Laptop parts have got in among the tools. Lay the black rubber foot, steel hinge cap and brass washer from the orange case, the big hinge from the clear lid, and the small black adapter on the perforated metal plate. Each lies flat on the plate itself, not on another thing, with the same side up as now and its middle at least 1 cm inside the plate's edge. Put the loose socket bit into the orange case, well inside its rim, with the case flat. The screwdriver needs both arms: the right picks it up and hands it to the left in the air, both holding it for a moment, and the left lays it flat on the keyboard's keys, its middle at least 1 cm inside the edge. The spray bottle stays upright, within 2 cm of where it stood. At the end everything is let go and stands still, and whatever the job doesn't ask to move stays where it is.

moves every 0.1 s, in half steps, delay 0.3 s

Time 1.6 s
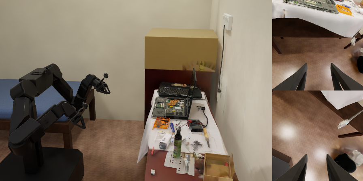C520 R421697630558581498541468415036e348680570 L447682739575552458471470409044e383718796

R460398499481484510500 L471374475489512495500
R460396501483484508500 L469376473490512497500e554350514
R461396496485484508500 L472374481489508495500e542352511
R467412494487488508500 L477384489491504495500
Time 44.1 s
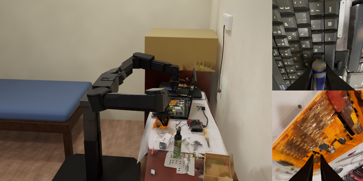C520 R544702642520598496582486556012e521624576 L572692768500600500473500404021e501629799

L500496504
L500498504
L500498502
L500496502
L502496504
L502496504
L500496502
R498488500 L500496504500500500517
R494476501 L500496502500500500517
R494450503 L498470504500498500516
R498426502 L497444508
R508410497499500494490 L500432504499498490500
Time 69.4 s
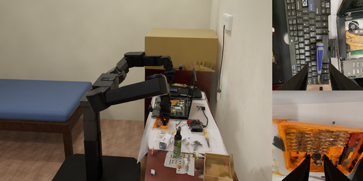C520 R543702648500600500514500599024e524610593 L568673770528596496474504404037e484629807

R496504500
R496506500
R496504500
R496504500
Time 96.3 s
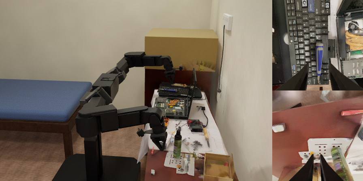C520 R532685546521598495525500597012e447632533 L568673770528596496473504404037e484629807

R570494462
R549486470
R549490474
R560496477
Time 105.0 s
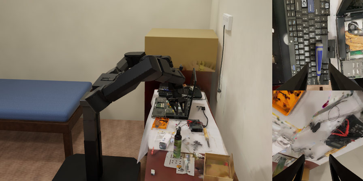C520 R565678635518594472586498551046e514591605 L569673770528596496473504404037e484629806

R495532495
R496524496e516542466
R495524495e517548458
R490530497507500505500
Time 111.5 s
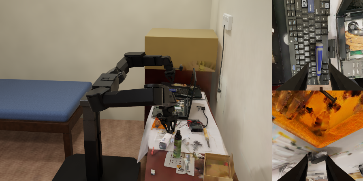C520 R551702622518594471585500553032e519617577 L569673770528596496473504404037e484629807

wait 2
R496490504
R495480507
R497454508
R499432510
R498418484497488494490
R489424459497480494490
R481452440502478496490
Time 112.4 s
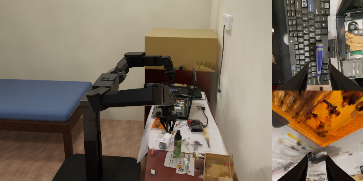C520 R548699623514595473585502552032e518616577 L569673770528596496473504404037e484629807

R478472434501474494490
R476488444502474496490
R474492447502474498490
R469498443502472500490e448540433
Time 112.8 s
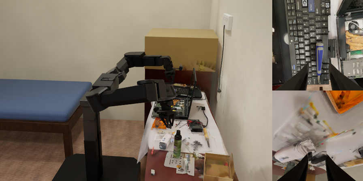C520 R547689614519594473578502563032e509611569 L568673770528596496474504404037e484629807

R473496441502474498490
R471494443502476498490
R474498445502474498490
R464488450502472500490
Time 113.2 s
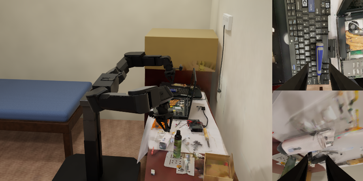C520 R542688600525594477565502576032e499617555 L568673770528596496474504404037e484629807

R464480448500468496490
R457494442498466498490
R455496437494472503490
R468498435496474500490
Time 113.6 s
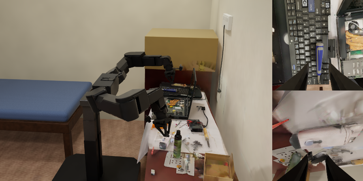C520 R541688589528594483554500584032e487620546 L568673770528596496474504404037e484629807

R478496430498474500490e401546459
R481498440500482500490e415566459
R494502444506486497490
R509496435500480498490
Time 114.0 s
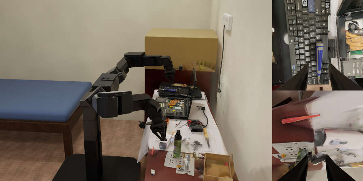C520 R535687575532594489528501596032e465616540 L568673770528596496474504404037e484629807

R510492416500486498490
R511488438499496494490
R520486443499494494490
R525486441500480496490e483526494
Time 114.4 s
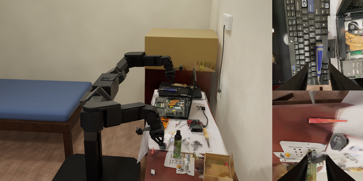C520 R532689564531595497511500599032e451628534 L569673770528596496473504404037e484629806

R530488414499486494490e485528494
R523516421500492496490
R519528441498496498490
R513530460498494500490
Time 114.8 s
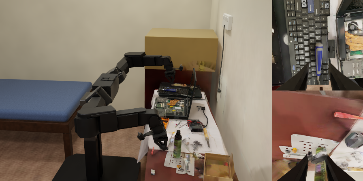C520 R535688554533595501497500600032e445633533 L569673770528596496473504404037e484629806

R509522471
R506520483e506512497
R505518495e506512497
R506516503
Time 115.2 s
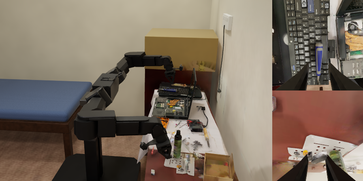C520 R538693544533594504492499600032e445636533 L569673770528596496473504404037e484629806

R506504499
R504506498
R504506500
R504506500
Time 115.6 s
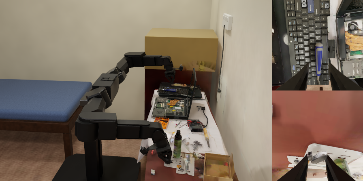C520 R538699543532595504492499600032e446637532 L569673769528596496473504404037e484629806

R504510500
R502510500
R502504500
R506498499
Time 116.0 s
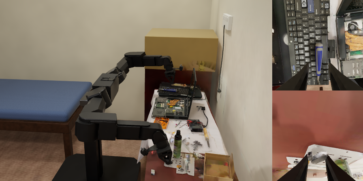C520 R539700543533594504492499600032e447637532 L569673769528596496473504404037e484629806

R506498499
R504498500
R502496502
R502496502
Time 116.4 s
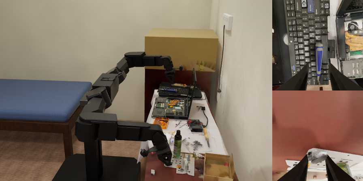C520 R538701543533594504492499600032e447637532 L569673769528596496473504404037e484629806

R504496502
R502496502
R502496502
R502498504
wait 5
R500498500500500500517
R500498500500500500517
R500498500500500500516
R500500500
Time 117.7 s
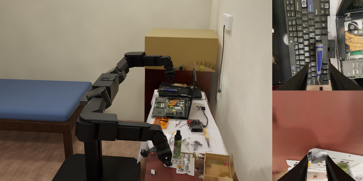C520 R539701543533594503492500600032e447637532 L569673769528596496473504404037e484629806

hold
hold
hold
R496488498
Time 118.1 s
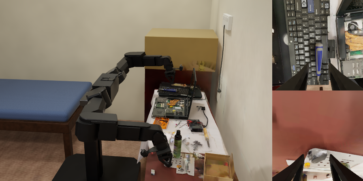C520 R539701543533594503492500600047e447637532 L569673769528596496473504404037e484629806

R492476499
R494450499
R494426499
R490430519505512493500
R484450538507524495500
R479474565510526499500
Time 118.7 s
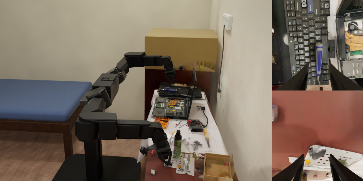C520 R537697542530595502492501600047e446637532 L569673769528596496473504404037e484629806

R480484571512528499500
R481492577510528501500
R483490580510528501500
R488490586508526501500
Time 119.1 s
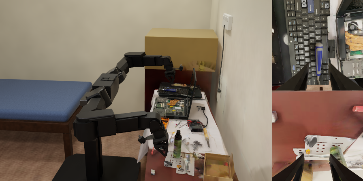C520 R535689546531595499511498599047e444637532 L569673769528596496473504404037e484629806

R489492578508528499500
R495494575508526501500e559490505
R498496567508528503500e565498506
R507504564511528505492
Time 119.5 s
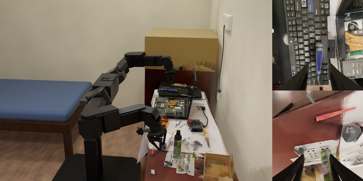C520 R531688560529596497541491591047e450634533 L569673769528596496473504404037e484629806

R518498554508528501492
R521498544510532501495
R532486516506538499500
R538478502508548499500
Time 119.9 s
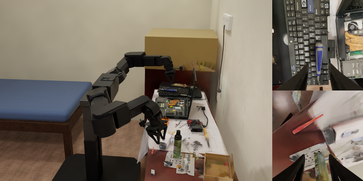C520 R531688573526596496562487577042e463632535 L569673769528596496473504404037e484629806

R542486501510548499500e530432529
R541492493506546501500
R528496501509542505500
R536500498504540504500
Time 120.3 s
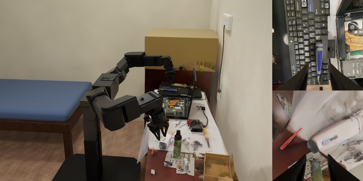C520 R535688581525597496579482559039e472626538 L569673770528596496473504404037e484629806

R534496502508540503500
R540494501506538503500e532498514
R542494501508540503500e531510508
R547502507512540503500
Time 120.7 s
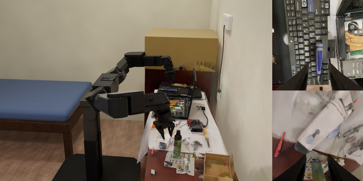C520 R541688582521598495592482536039e477616544 L569673770528596496473504404037e484629806

R543504503509538505500
R543504503509538505500e533516508
R541504503508540503500e528528501
R543508507512540503500
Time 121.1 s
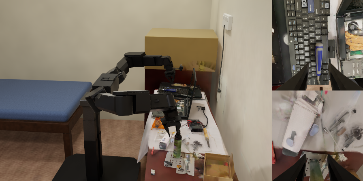C520 R549686584519598496598482508039e483615547 L569673770528596496473504404037e484629806

R541500507512538503500
R543500507510538503500e530514513
R541504505509538505500e529520509
R541508507513540505500
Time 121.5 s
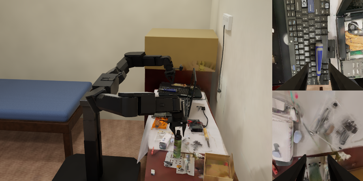C520 R559687585515599497596485476039e490617549 L569673770528596496473504404037e484629806

R546500511510538503500
R543500509510538503500
R541502507510538503500
R539504506511538505500
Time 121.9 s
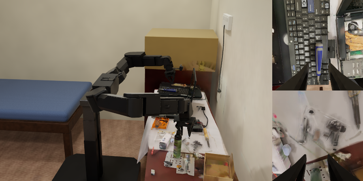C520 R567687586512599498585489449039e496619552 L569673770528596496473504404037e484629806

R537504508511538505500
R535510506510538503500
R529512507510538503500
R521518504508524503500
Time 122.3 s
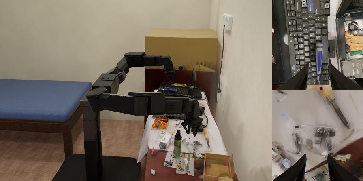C520 R575687588510599501568494427039e501619556 L569673770528596496473504404037e484629806

R513520507504508502500
R508518503504504502500
R508516503504504502500
R510516501504506502500
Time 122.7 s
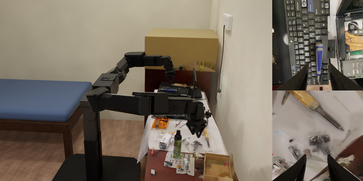C520 R580689588509600503552498415039e505620559 L569673770528596496473504404037e484629806

R508518503504504502500
R507518505504504502500
R504512504
R502506504
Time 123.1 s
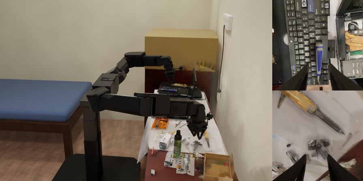C520 R582692589509599504551498414039e507622560 L569673770528596496473504404037e484629806

hold
hold
hold
hold
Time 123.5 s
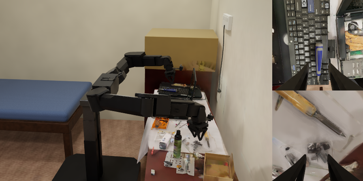C520 R583693589509599504550499414039e508623560 L569673770528596496473504404037e484629806

hold
hold
hold
R498510504
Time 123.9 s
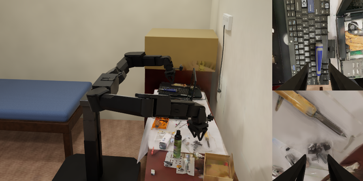C520 R583694589509599505550500413039e508623560 L569673770528596496473504404037e484629806

R497518508
R493522511
R495520507
R495518507
R497518506
R496512504
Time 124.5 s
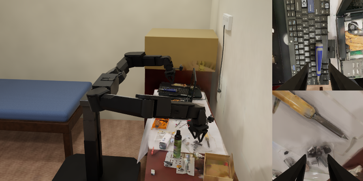C520 R583696590510599506548501412039e508624560 L569673770528596496473504404037e484629806

R496506502
hold
R498502500498498500487
R498500500498500500487
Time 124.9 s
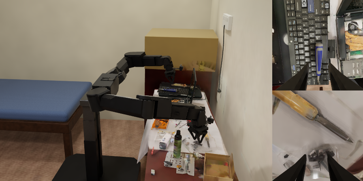C520 R583698591509599507548501412039e509625561 L569673770528596496473504404037e484629806

R498500502498500500493
Re500508496
Re500508496
hold
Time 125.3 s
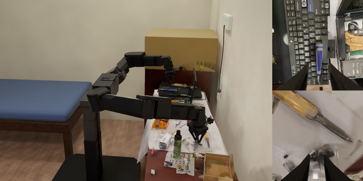C520 R583698591509599506548501412026e509625561 L569673770528596496473504404037e484629806

R498506496
R500510496
R498508498500500502474
R498506498500500502474
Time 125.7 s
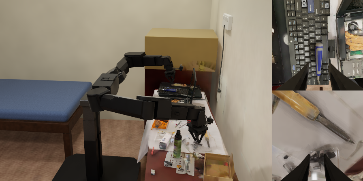C520 R583699591509599505549500413026e509626560 L569673770528596496473504404037e484629806

R500504496500502500476
R500504496500502500476
R498504496500502502476
R498504498
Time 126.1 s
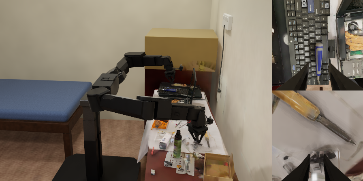C520 R583699591509599506549500413024e509626560 L569673770528596496473504404037e484629806

R500504498
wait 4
R498490498
R498480498
R500454498
R504428498
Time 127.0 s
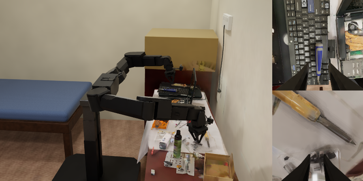C520 R583699592509599506549501413024e509627560 L569673770528596496473504404037e484629806

R507396491501500494490
R508368481501500492490
R503388459503502488490
R498422434502504486490
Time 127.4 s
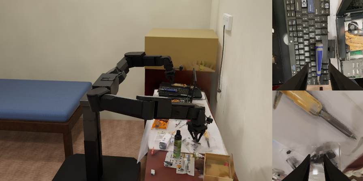C520 R581696591504600504549501413024e508625560 L569673770528596496473504404037e484629806

R487448421501506492490
R487456419501506492490e455478475
R489460421499504488490e455480477
R484464417499506490490
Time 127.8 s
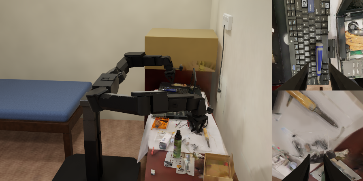C520 R580681585508600506551501414024e502619557 L569673770528596496473504404037e484629807

R482470417499506492490
R482470417499506490490
R483468419499504488490
R478472418499504494490
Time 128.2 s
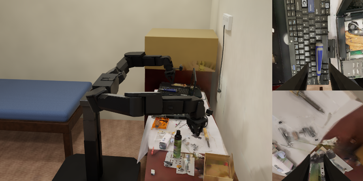C520 R576678571510599506551500414024e495619552 L569673770528596496473504404037e484629807

R474476418
R480476434502506496490
R472482435502506500490
R468486433502504502490
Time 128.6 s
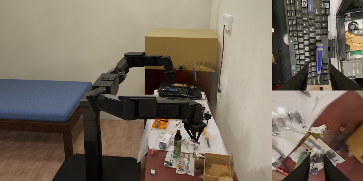C520 R571678557512599505552498414024e489620547 L569673770528596496473504404037e484629807

R473488443502506502490
R481512458502506500490
R487534473
R488526481
